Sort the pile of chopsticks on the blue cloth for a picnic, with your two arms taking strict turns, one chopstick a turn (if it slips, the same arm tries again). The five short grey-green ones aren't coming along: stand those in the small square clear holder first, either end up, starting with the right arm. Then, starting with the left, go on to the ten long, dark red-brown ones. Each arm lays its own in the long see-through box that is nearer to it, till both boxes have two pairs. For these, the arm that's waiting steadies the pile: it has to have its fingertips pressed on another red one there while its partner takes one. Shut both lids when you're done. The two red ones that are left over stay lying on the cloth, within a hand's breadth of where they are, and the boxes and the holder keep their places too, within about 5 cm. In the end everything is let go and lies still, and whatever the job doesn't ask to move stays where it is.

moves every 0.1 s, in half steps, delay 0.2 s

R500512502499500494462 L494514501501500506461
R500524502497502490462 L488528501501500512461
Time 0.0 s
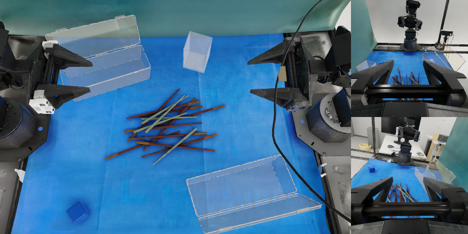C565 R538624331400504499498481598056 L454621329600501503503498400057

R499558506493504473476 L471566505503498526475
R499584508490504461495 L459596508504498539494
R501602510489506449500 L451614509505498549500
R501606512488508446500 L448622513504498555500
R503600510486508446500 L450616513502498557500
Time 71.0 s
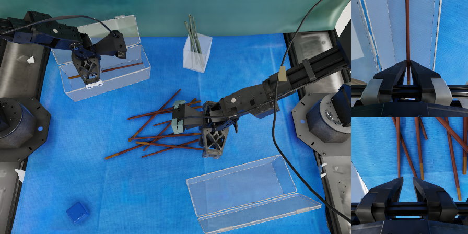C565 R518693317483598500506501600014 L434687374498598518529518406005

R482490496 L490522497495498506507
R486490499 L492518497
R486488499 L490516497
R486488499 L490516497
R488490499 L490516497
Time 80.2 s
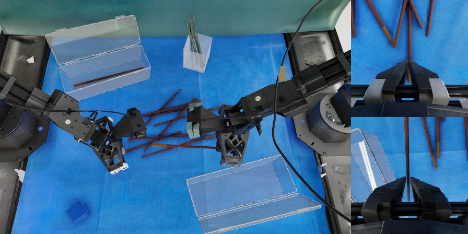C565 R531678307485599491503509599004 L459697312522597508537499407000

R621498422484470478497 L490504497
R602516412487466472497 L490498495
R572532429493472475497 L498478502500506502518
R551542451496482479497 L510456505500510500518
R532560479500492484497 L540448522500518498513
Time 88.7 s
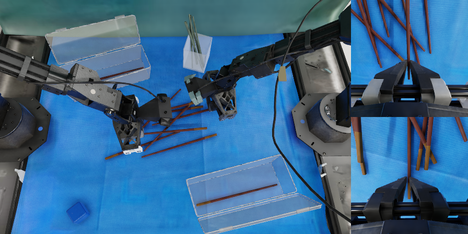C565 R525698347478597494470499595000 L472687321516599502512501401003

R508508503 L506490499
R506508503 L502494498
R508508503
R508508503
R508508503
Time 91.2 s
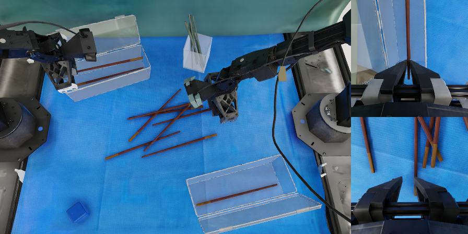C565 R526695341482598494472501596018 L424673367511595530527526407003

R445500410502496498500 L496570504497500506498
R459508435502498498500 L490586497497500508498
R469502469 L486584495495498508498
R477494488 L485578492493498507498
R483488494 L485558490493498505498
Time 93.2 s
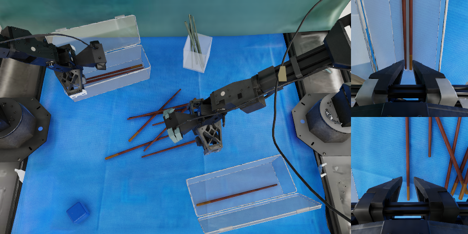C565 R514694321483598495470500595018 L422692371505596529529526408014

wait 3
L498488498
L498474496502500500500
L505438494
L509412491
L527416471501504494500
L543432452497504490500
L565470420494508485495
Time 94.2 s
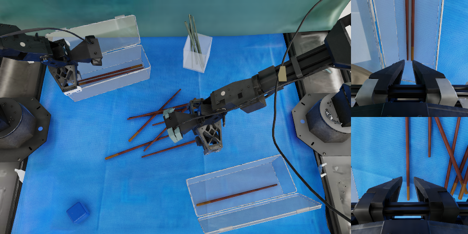C565 R514694321483598495470500595018 L421683369503596528529526408014

L577498398492510483495
L587514382490512485500
L585524376487510487500
L585528378487504489500
L587526378487502489500
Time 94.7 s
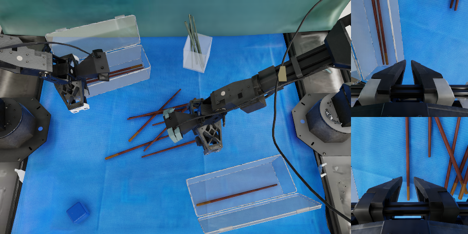C565 R514694321483598495470500595018 L434681349513597521527517405009

L589526377485496488492
L588528374485492488492
L580530386487490491500
L573532395487490493500
L552526429490492495500
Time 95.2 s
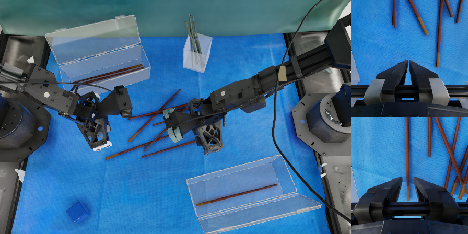C565 R514694321483598495470500595018 L450689323518598512532506405000

L535518457494496497500
R508504503 L520516478
R516508502 L516518486
R516520502 L507518487
R516534502 L505516486
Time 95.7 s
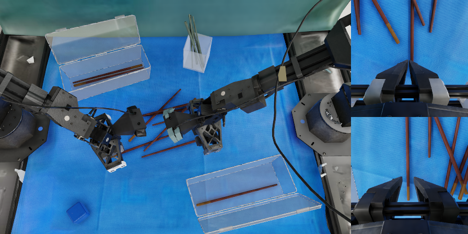C565 R513694321483598495470499595018 L457696313518598508537501407000

R508536501 L501510490
R504540500499500494500 L495510493
R506532501499500492500 L492508495
R504522502 L492506495
R504514502 L490508497
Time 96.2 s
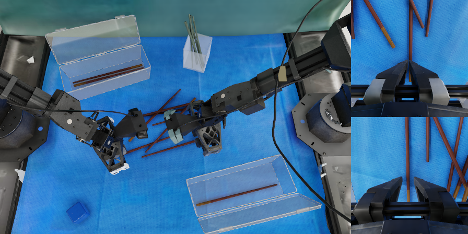C565 R513697321482598495470500595018 L459697312521597507537499407000

R504514504 L490508497
R506512505 L490508495
R506514505 L490506495
R506510505 L490506497
R504506502 L490506495
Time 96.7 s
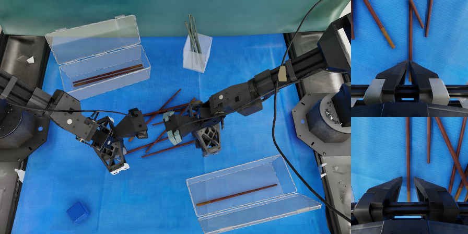C565 R513698320483598494470500595018 L459697312521597507537498407000

L490506495
L488508495
L490506495
L490508497
L490506495
L488508495
L490508497
L490508497
L490508497
L488508495
R500500502500502500482 L488508495
R500500502500502500482 L488508497
R500502502500500500494 L488506495
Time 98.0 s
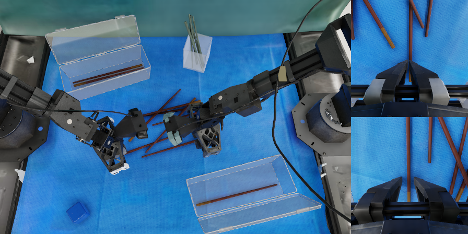C565 R514699320484599494470500595012 L459697312521597507537498407000

R500500502 L488508495
L490506495
L488508495
R500494500 L490508497
R502492498 L488508495
R500472498 L488508497
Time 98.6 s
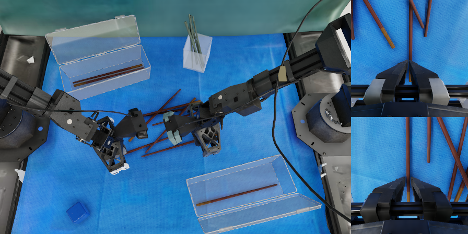C565 R514699321484599494470500595005 L459697312521597507537498407000

R500454498 L488508497
R496438498 L490508497
R494432497 L490506495
R492448497 L488508497
R492464497 L490508497
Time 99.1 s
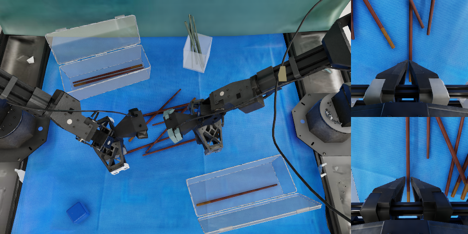C565 R515694321486599495470501595005 L459697312521597507537498407000

R494478497 L488508497
R492480499 L490506495
R492482499 L488508495
R492482497 L490506495
R492482497 L488508497
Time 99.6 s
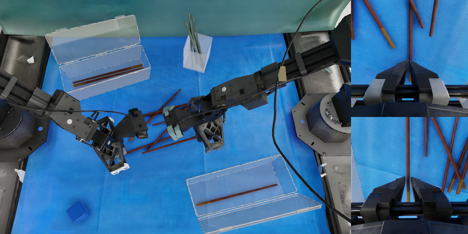C565 R515691321486599495470501595005 L459697312522597507537498407000

R492482497 L490506495
R494488497 L488508497
R496492498 L488508497
R498496498 L490506497
L488508497
L488508497
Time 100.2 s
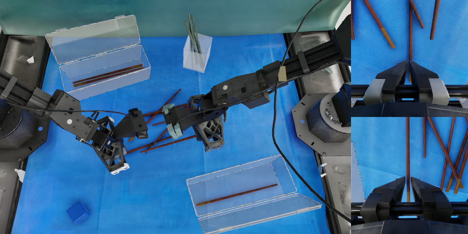C565 R514688321484599494470500595005 L459697312522597507537498407000

L490508497
L488508497
L490506495
L488508495
R513494491498504500496 L488508497
R528488485496506498496 L490506495
R566474463490508495496 L488508495
R600466444487512493496 L488508497
R620456432483512494496 L488508497
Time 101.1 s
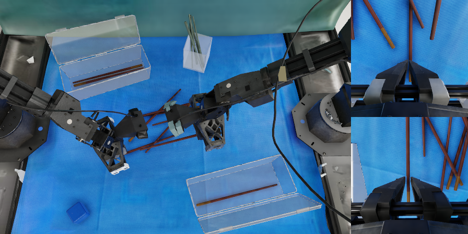C565 R516685320483598493474502596005 L459697312522597507537498407000

R628456431481510494496 L490506495
R631464425481506492496 L490506495
R629474421481502490496 L490506495
R614498407484494480496 L490500495
R597516396489488473496 L490494495
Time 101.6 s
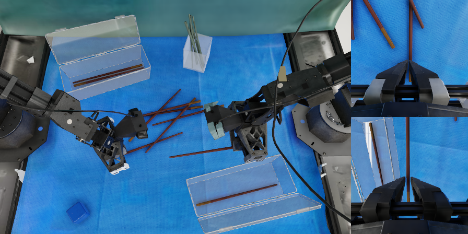C565 R539673305482597481483516597005 L459697312522597507537498407000

R572532413495488473496 L495478508502502502518
R553538435498490478496 L502462518502502500518
R528552467499494486496 L526452557500504496513
R514566485501498490496 L551444586499506494500
R510582497503498492496 L570456614498506496500
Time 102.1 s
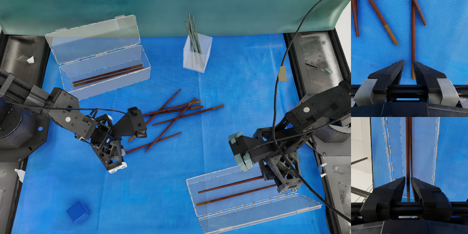C565 R554674287495596473480526594005 L458696314518598508534501406017

R516592502505498492496 L576470621498508498500
R518586502505498494496 L566490601498508502500
R518578502505498494496 L556500582498508502500
R518558504505496492496 L538498544
R519542506505496492496 L526494519
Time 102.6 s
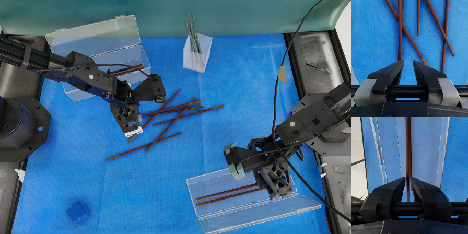C565 R553686285495596472481527594005 L469692337517598505527501404018

R515530506505498492514 L520488504
R512526505505498492510 L516486502
R512524505505498492506 L514486499
R512520503503498494500 L514486499
R512518503 L514484499
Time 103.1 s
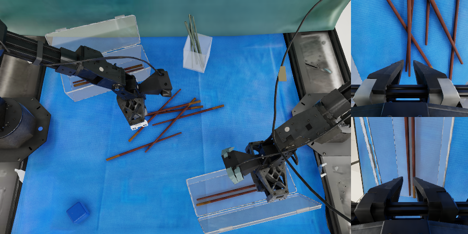C565 R553691285496596473481526595015 L471693341515599504526500403018

R510516503 L514484499
R512516505505496494500 L510486499
R512518505505496494500 L508490501
R512514505 L506490501
R508508501 L502494500
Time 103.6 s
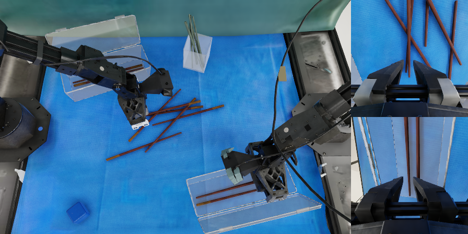C565 R553691285497596473481526595015 L472693341516599504526500403018

R506506501 L502494500
R506504501 L502496500
R504504502
R502502502
R502502500
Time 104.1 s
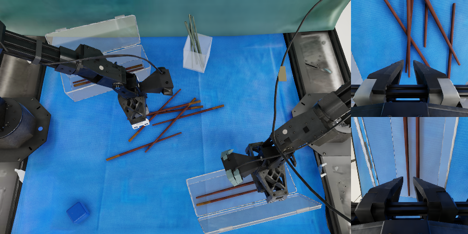C565 R554693285499596474480525595015 L473692341517598505526500403018

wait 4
R500486502
R500472504
R497438508
R489408509496502504500
R475412530497504508500
R460428554501506512500
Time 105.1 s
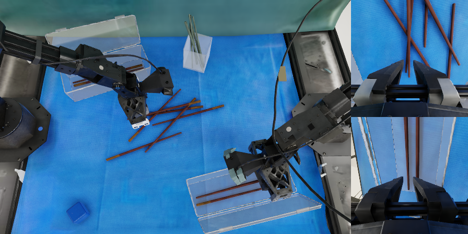C565 R557688286501597475479525595015 L473692341517598505526500403018

R444466591504506517495
R434494614506506519495
R430514629510508519500
R435524636512508517500
R441532637513506513500
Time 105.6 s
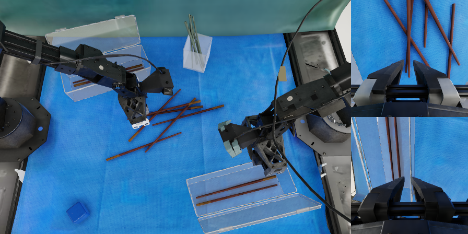C565 R548680302492597477477520595009 L473692341517598505526500403018

R441534639515504512500
R441534639515500510491
R433530638517498512491
R437528624515496512500
R444528613513496509500
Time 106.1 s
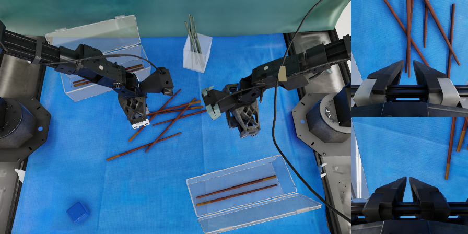C565 R537688331484598488474508596000 L473692341517598505526500403018

R458520576509498507500 L494500497
R471514545506500505500 L486500495
R482514522 L486506495
R486518515 L486518495
R493518513500504504500 L488530497500500504500
